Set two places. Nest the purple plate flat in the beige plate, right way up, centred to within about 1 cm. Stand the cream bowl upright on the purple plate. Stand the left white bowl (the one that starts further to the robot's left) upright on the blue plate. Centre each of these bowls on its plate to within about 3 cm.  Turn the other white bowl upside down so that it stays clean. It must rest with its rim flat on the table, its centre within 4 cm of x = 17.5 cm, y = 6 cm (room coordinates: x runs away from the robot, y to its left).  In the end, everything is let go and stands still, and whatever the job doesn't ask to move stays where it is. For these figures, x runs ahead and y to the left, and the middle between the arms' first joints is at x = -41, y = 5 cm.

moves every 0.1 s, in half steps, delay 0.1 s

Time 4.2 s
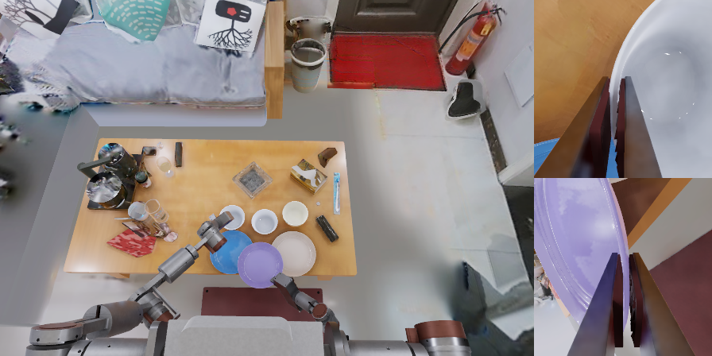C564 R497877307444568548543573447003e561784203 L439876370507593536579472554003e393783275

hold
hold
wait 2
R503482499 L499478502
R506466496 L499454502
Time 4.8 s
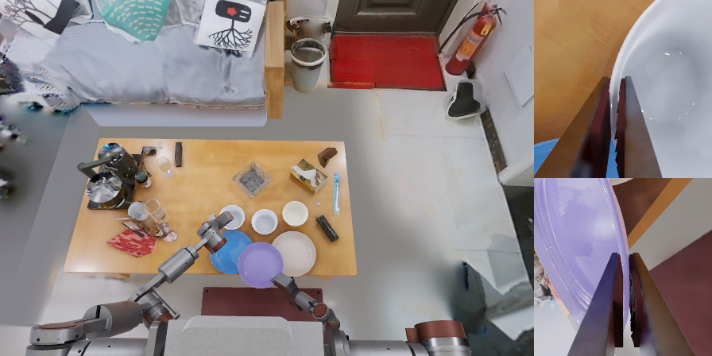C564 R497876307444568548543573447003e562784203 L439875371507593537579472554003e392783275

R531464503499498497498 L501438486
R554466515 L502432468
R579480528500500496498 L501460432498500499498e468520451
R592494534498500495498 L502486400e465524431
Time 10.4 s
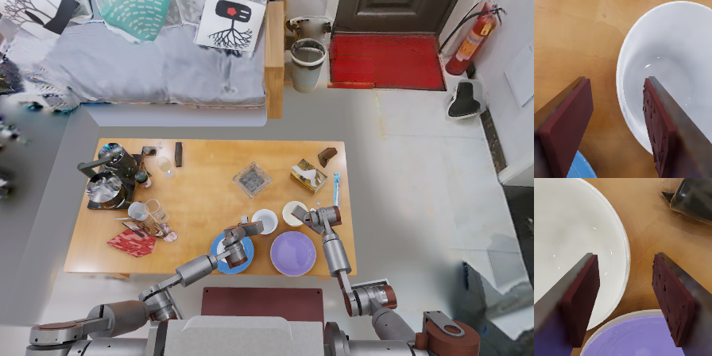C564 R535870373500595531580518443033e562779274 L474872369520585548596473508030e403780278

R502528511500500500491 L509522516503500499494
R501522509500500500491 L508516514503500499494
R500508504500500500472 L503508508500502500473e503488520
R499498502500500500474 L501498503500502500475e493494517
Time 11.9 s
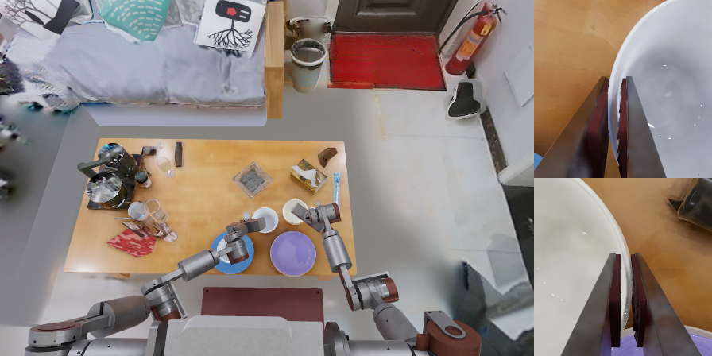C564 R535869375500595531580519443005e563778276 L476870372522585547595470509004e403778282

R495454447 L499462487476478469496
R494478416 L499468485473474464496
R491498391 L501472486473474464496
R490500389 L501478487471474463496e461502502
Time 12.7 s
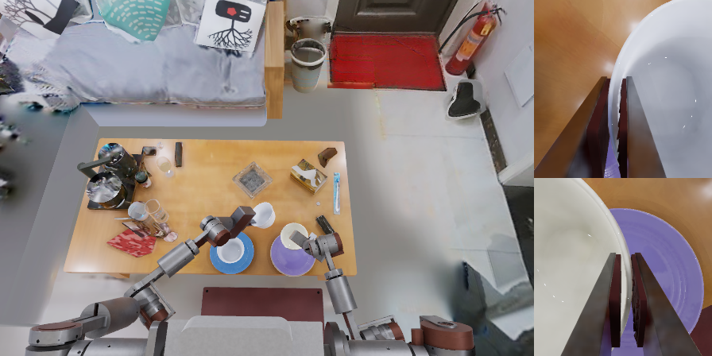C564 R532861340500595531580519443005e566789242 L477858366552581528560442556005e390781280

R496534445 L500492494486488482496
R499540476 L500494496490492487496
R500522494 L499496497496496494496
R500504500
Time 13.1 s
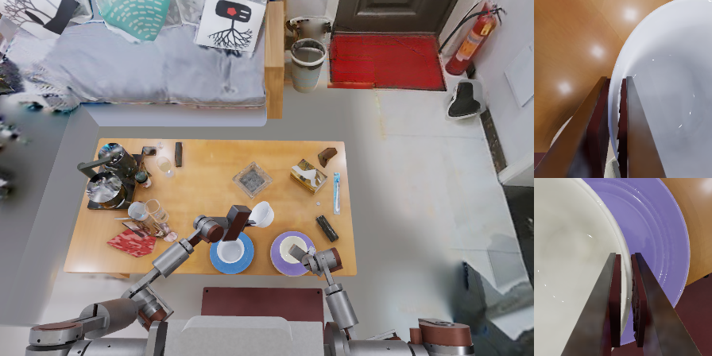C564 R531867330500595531580519443005e567790233 L477856365559576525547441566005e388782278

Le492498505
Le493498506
hold
hold
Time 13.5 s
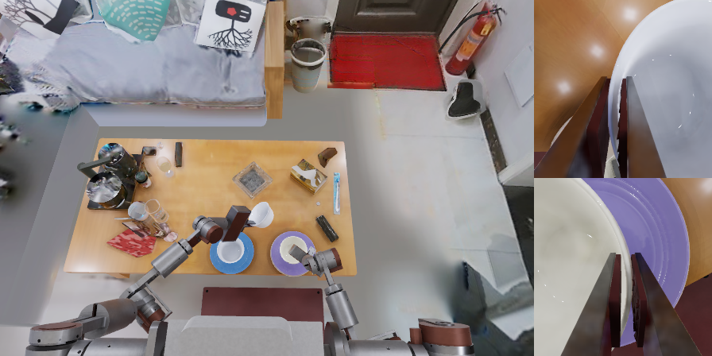C564 R531868329500595531580518443005e568790233 L476856364559576526547441566005e386782278

hold
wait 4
R503514503
R506530507
R505528504
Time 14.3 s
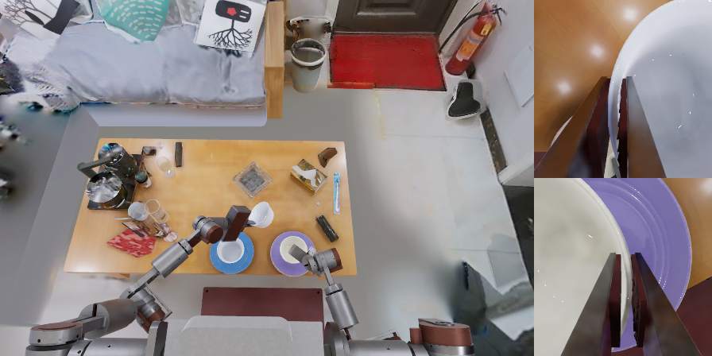C564 R531869330500595531580519443005e568790233 L477856364560576526547441566005e386782278

R501520503
R499512502500500500519
R502504501500500500519
R502500501500500500510
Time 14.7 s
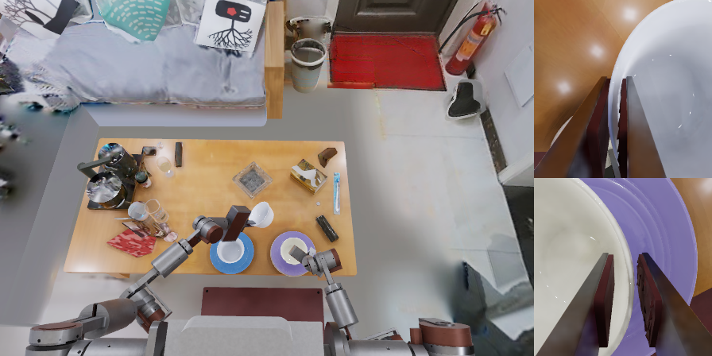C564 R532874330500595531580518443018e568790234 L477856364560576526547441566005e386782278

hold
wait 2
R498478493 L501498498496496494496
R499458485 L501496496492492488496
R501444481500500500507 L500494494486486482496
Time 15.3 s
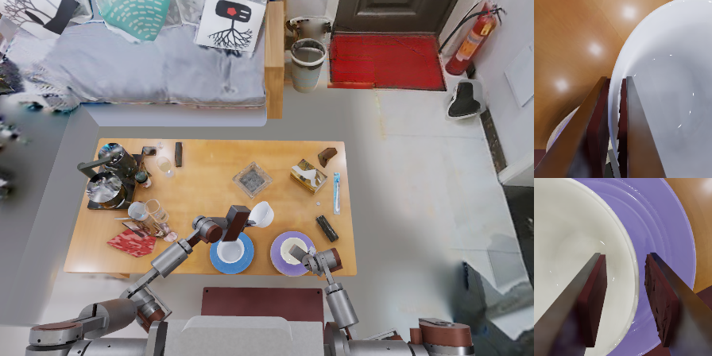C564 R532872331500595531580519443023e568790234 L477856364561575525545441567005e386782278

R501436481500500500507 L501490492482482476496
R495430496500502506511 L502488490477478470496
R490426509500502511509 L500486489473476466496
R477446536502506529509 L501486487471474463496
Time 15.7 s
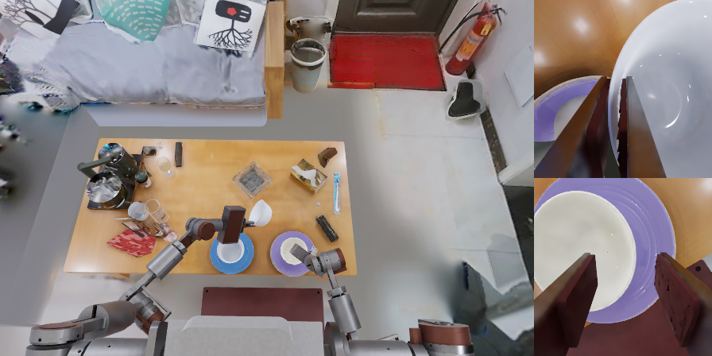C564 R531857328498595531579521442037e568790231 L477853363572565524522446581005e384783275

R467470558504510545506 L500484489473474464496
R463482567504512551506 L501486487473474464496
R460488570504512551500 L501486487473474464496
R459488572504512551506 L502490490476480469496
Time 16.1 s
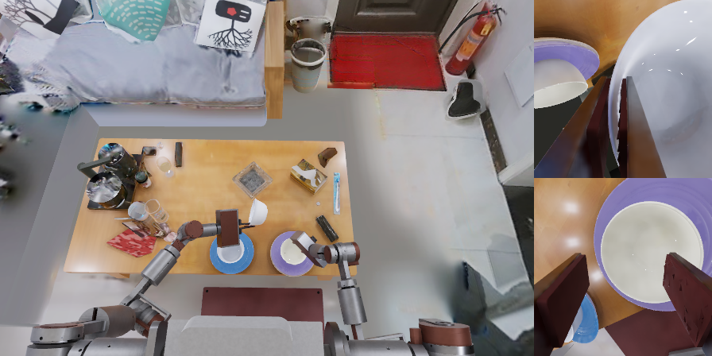C564 R523850340470589534564546438047e569790235 L477850361582549528492462592005e384785269

R459488572503510553500 L501492492480484475496
R461488573503512553506 L502490494486486482496
R463486574503512553500 L500494494490490487496
R459486572503512553505 L501498496496496494496e490500498
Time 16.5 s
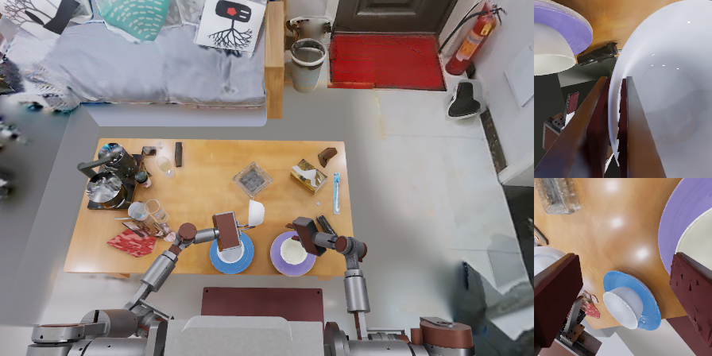C564 R515848355442571540537567436056e570789243 L477848359586540532475477594005e385787264

R459484572501512552500 Le485498505
R457486561502510544500
R454488553503510537500
R453492533499506525500
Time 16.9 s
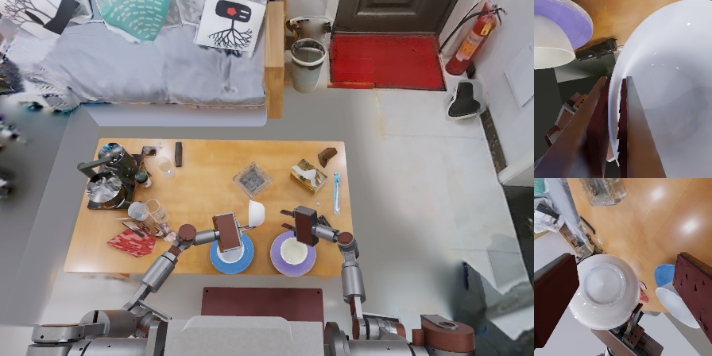C564 R507845368425547546508576436060e567786254 L478848359586538533474479594005e384787264

R455492521499502514500
R475496510
R493498502
hold
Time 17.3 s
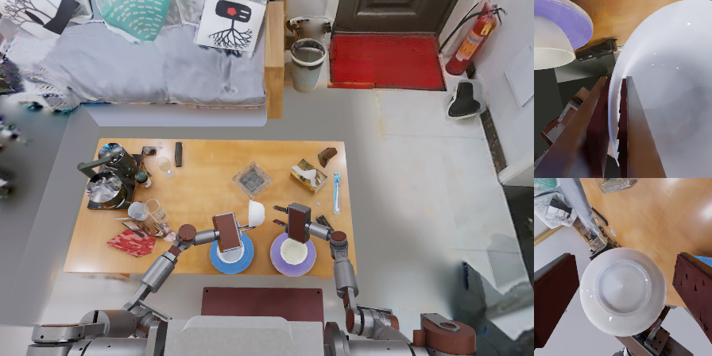C564 R499845372421540547499576435060e562784260 L478848359586538533474479594005e384787264

hold
R478502502500504500500
R456504502500506500500
R451498500
R459498501
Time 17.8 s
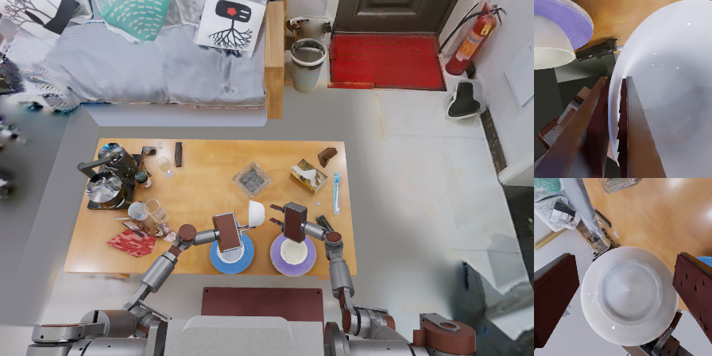C564 R495844373423539550497577436060e559783259 L478848359586538533474479594005e384787264

R470500501
R476500501
R487500499500500500476
R496498500500500500476e507502498
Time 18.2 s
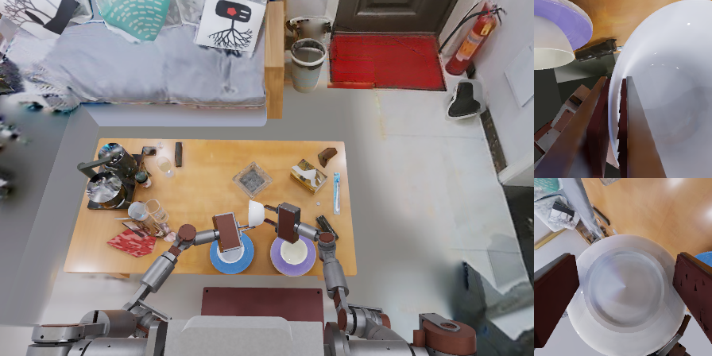C564 R489845373423540550498577436057e556782260 L477848359586538533474478594005e384787264

R498498499499500502483e509504499
R500500500500500500483
R500500500500500500483
hold
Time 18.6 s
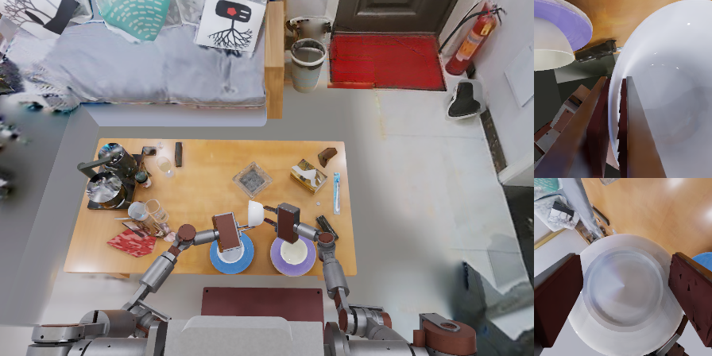C564 R489845373423540550498577436054e557783260 L477848359586538533474478594005e384787264

hold
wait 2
L498500499500500500522
L498500499500500500522
L479492494500500500511
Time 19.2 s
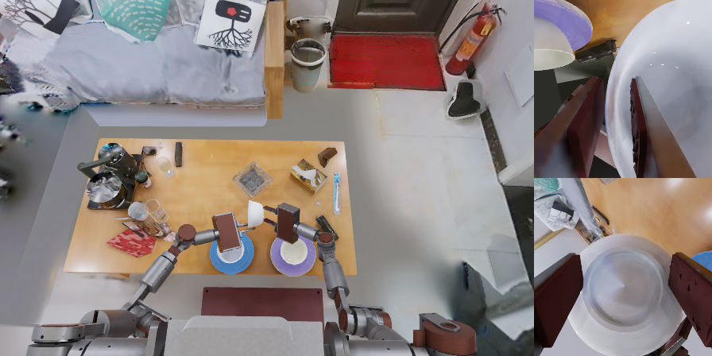C564 R489845372423540550498576436054e557783260 L477848359586538533474478594020e383787264

L461484485
L438478478
L425472473
R499502502504496495490 L410472472
